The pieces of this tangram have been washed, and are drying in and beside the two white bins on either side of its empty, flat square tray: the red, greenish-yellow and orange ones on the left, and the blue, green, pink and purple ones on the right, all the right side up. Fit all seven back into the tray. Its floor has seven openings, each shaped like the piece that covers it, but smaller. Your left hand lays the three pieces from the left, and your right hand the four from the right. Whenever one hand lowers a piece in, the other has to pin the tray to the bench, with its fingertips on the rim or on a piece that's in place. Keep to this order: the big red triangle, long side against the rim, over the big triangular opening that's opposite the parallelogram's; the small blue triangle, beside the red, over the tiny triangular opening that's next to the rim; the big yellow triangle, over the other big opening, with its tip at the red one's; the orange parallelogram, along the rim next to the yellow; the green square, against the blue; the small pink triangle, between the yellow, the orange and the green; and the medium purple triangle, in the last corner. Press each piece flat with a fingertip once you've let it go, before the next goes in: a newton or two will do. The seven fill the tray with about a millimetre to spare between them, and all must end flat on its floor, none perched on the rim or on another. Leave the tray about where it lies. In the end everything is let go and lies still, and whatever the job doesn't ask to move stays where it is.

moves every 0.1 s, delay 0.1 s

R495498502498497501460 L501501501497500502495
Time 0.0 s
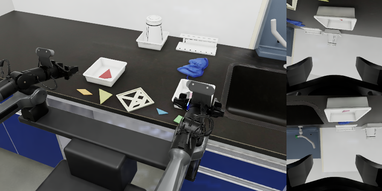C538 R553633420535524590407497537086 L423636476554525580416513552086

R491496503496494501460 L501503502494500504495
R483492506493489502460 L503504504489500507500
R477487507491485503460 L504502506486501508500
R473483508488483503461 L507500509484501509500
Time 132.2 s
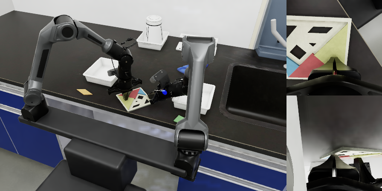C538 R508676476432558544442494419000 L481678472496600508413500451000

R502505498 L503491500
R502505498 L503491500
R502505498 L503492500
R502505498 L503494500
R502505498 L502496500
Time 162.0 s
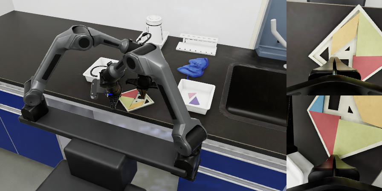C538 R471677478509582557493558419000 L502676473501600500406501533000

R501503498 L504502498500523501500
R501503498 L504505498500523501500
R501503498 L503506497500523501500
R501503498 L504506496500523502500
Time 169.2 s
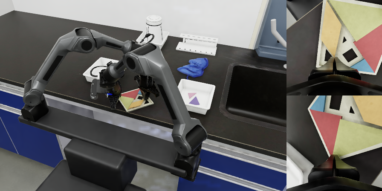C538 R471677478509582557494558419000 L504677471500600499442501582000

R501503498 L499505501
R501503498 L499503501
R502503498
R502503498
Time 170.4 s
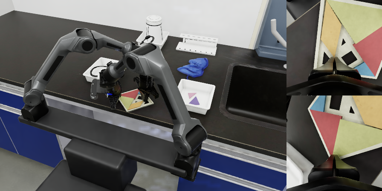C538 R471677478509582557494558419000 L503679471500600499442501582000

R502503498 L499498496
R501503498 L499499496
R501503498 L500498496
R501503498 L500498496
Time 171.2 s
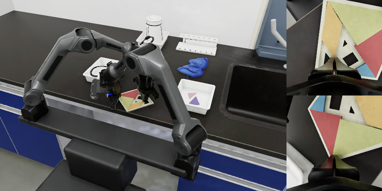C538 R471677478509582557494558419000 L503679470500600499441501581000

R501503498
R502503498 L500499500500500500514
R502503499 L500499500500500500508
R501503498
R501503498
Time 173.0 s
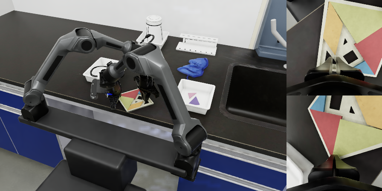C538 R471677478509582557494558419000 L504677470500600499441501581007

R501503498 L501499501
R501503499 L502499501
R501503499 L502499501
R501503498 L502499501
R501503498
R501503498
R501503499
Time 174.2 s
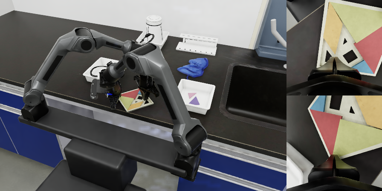C538 R471677478509582557494558419000 L503676470500600499441501581000

R501503498 L491500490502500496500
R501503498 L491501488503501496500
R501503499 L491501488503501497500
R501503498 L491502488503501497500
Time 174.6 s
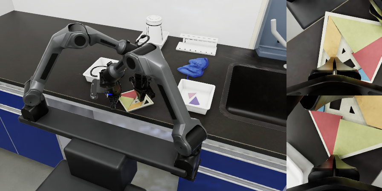C538 R471677478509582557494558419000 L499676467502600500440501580000

R501503498 L491502488503501497500
R501503498 L491503489503502496500
R501503498 L492503490502502497500
R501503498 L494503492502502497500
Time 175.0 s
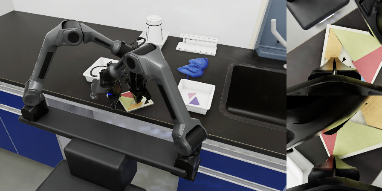C538 R471677478509582557494558419000 L495675464505600502440501580000

R501503498 L497504494
R501503498 L500506496
R501503498 L501507498
R501503498 L502508498
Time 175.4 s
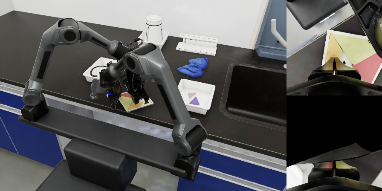C538 R471677478509582557494558419000 L494675463507600503441501580000

R501503498 L501508498
R501504498 L501509498
R501503498 L500510498
R501503498 L499510497
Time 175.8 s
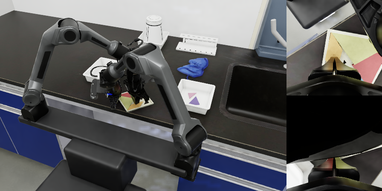C538 R471677478509582557494558419000 L494676463507600503441502580000

R502503499 L498511497
R501503499 L497511496
R501503498 L499510497
R501503498 L500509497
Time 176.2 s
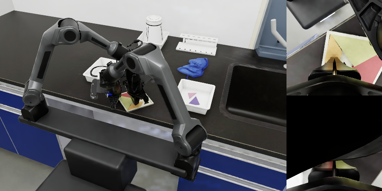C538 R471677478509582557494558419000 L493677462507600503440502580000

R501503498 L501507497
R501503498 L500507497
R501503498 L500507497
R501503499 L500507498
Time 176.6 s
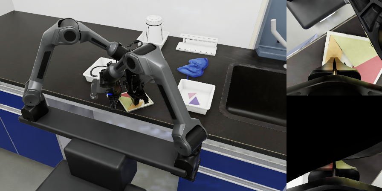C538 R471677478509582557494558419000 L493677462508600504441502581000

R501503498 L500506499
R501503498 L499504500
R501503499 L499502500
R501503498 L499502500
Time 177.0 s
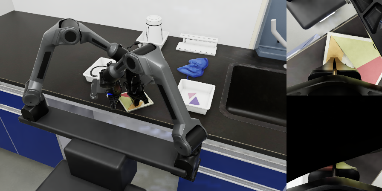C538 R471677478509582557494558419000 L493678462508600504442501581000

R501503498 L499502500
R501503498
R501503499
R501504498
R501503498
R501503498
R499496501 L502496500500500499500
R495488504501500500500 L504491501501500498500
R495484504 L504487501
R496480504 L504483501
R496481504 L504484501
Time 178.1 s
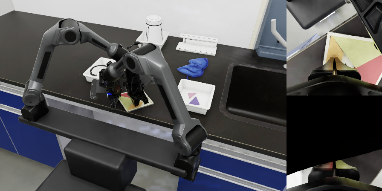C538 R471677478509582556496557418000 L493678462508600504442501581000

R496481505503501502500 L504484501
R496481506503501502500 L504485501
R496481506503501502500 L504485501
R496481506503501502500 L504486501
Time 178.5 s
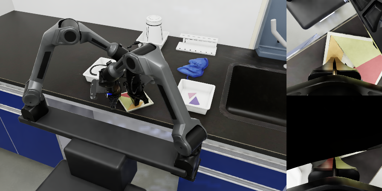C538 R471677477509583556496556417000 L494677462508600504442501581000

R496481506503502502500 L504486501
R496483506503501502500 L504488501
R497488505503501502500 L503493500
R498494503 L501497500
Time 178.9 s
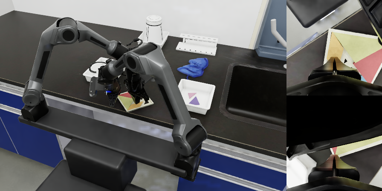C538 R470674478509582557495557418000 L494674462509599505442501581000

R499498501
R500498501
hold
hold
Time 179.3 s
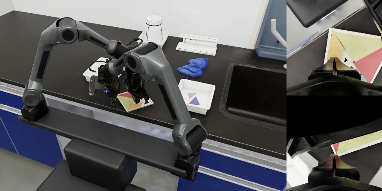C538 R470673479509581557493558419000 L495674462509599505442502581000

hold
hold
hold
R500501500499500500540 L507496502500499498500
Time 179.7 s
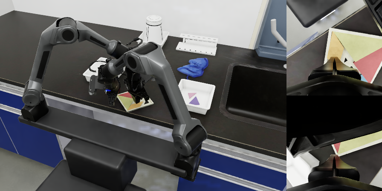C538 R470673479509581558494558419000 L495674462509599505442502581000

R500501500499500500540 L514493504501499496500
R500495491500501501540 L518489506499497494500
R499489483500503502532 L518487506498494493500
R500484470500507503519 L512489506495490493500
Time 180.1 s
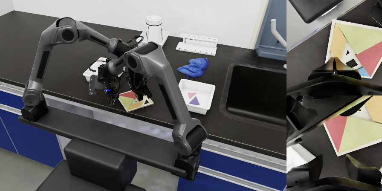C538 R470672479508581558494559419045 L498671463513599506441503581000

R501484462499510504507 L506491505492487493500
R502487461498511505500 L503491505492487494500
R505490459497513506500 L502491504491486493500
R508493457497515507500 L500493504490485494500
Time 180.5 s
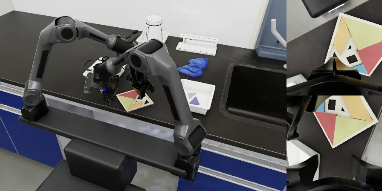C538 R468665469509580559485559421064 L501668464518598502433511574000

R509497460497515506500 L499494503491486494500
R512499459496517507500 L498495504490484494500
R515501458496518508500 L497495504489482494500
R514503467496515506500 L499496504491485495500
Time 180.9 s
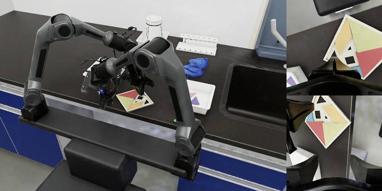C538 R469659456510582556465555425064 L499665465523597496423521560000

R517505468496516506500 L497498504490484495500
R522506466495517507500 L494499503488482495500
R528507464494520509500 L491500504486479495500
R531508465494522509500 L491501504486477495500
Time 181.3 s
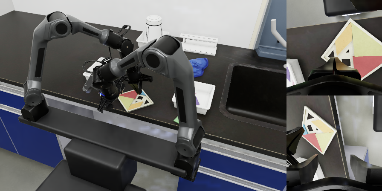C538 R473657445509585552446548431064 L497664466527596490415529544000

R533510469494522509500 L491502504486477496500
R534511472493522508500 L491502504486477497500
R535513476493522508500 L490503504485476497500
R534514479492522508500 L489504503485476497500
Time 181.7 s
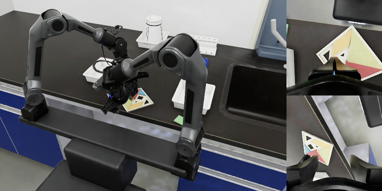C538 R483656436509588547425537445064 L493664467533593484408535519000

R535516483492523507500 L488504503485475497500
R534517486492523507500 L488504503485475498500
R533517488492523507500 L488504503485475498500
R532517490492523507500 L488505502485475499500
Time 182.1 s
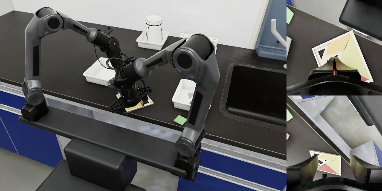C538 R493656432510591540410526464064 L489664468539590481408538491000

R531517492492523507500 L488506502485475499500
R531517494492523507500 L487507501485475499500
R530518495492523506500 L488507502484475499500
R529518496492523506500 L488508502484475500500
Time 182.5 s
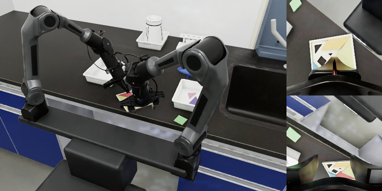C538 R503657430510594533402515487064 L484665469544587480413536465000

R528518497492523507500 L489509502484475500500
R527518498492523507500 L488510501484475501500
R527518500492523507500 L488512501484475501500
R527519501491522507500 L488514501483475502500
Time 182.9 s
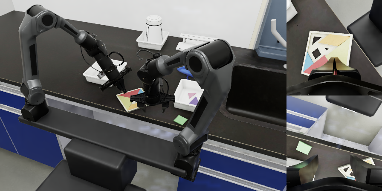C538 R513658431510596526401506513064 L480667470549585480425529441000

R528520502491522507500 L489515501483475502500
R529522503491522507500 L490516501483475502500
R531527505490522507500 L491517501483476502500
R533532507488521507500 L491518500483477503500
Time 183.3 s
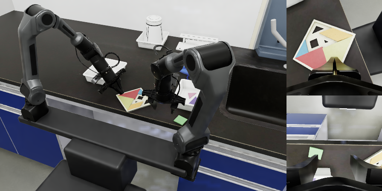C538 R523660433508598520408500538064 L477669472553583482442520421000

R523529504490514506500 L493516498486484503500
R519528506491511505500 L494515496488488502500
R516528507492509505500 L495513495490491502500
R516528508492508505500 L496513495490492502500
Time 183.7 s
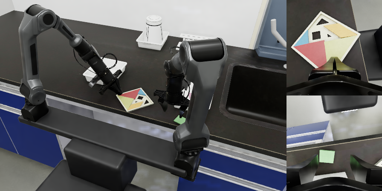C538 R532666435506599510415500553064 L476671473554582484455513412000

R513526506493507505500 L496512494491493502500
R510523505494506504500 L496511494491494501500
R507521503494505504500 L497510493492495501500
R506520503495504503500 L497510493492496501500
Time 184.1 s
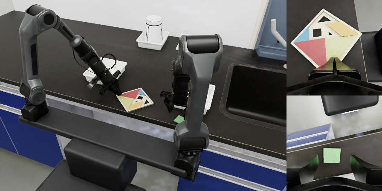C538 R537670437504600505418500558064 L475672474555582485459511409000

R504519502495504503500 L498510492493498501500
R504518501496504503500 L498509492493498501500
R504518501496504504500 L498507493494499501500
R504518501496504504500 L499503494496500500500
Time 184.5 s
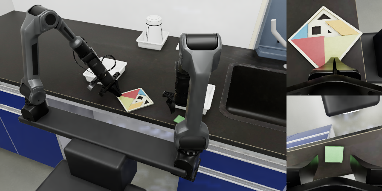C538 R540672438503600503420501559064 L475674473554582484461507408000

R502517501496504504500 L500501496
R500515500496503503500 L500500497
R498513499497503503500
R497513498497503503500
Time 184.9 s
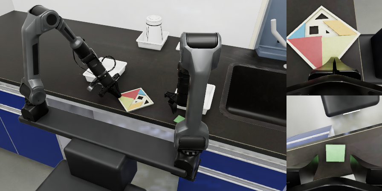C538 R541674439502600502420501560064 L474675472554582481462505408000

R497512497497503502500
R497512497497503502500
R498510498498502502500
R499506499
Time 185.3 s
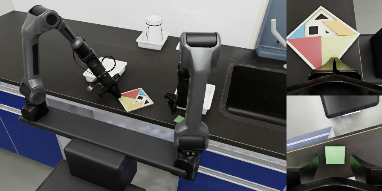C538 R541675439501600500421501561064 L474674472554582481461504408000

R499503499
R499501498
hold
hold
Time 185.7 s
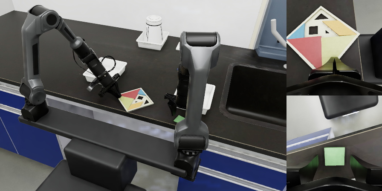C538 R541676439500600500422500562064 L474675472554582481461504408000

R500502498
R500504498
R500505498
R499506497
R499506497
R499505497
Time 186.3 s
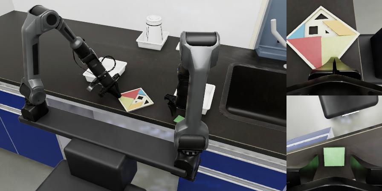C538 R541678439500600500422500562064 L474675472554582481461504408000

R499504497
R499504497
R499504497
R499504496
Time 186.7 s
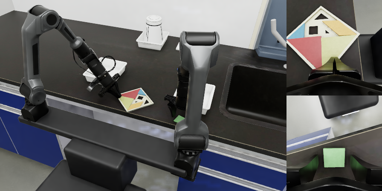C538 R541679439500600500422500562064 L474675472554582481461504408000

R499504496
R499504497
R499504497
R499504497
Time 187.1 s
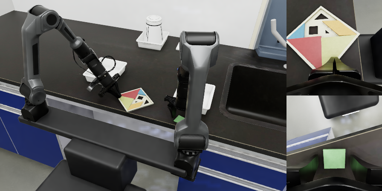C538 R541680439500600500422500562064 L474675472554582481461504408000

R499503497
R499502497
R499502497
R499502497
R499502497
R499502497
R499502497
R499502496
R499502497499500500495
R499502497499500500495
R499502497499500500493
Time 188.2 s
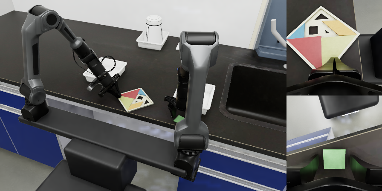C538 R541680439500600500422500562061 L474675472554582481461504408000

R499502497499500500493
R499502497499499500493
R499502497499499500493
R499502497499500500493
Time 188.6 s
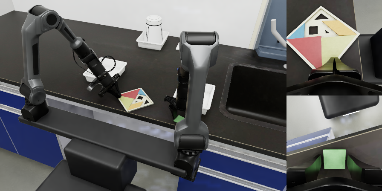C538 R541680439500600500422500562051 L474675472554582481461504408000

R499502498499500500493
R499502498499500500493
R499502498499500500493
R500502498499500500493
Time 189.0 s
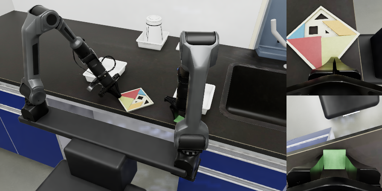C538 R541680439500600500422500562042 L474675472554582481461504408000

R500502498500500500493
R500502498500500500495
R499502499499500500495
R499502499499500500506
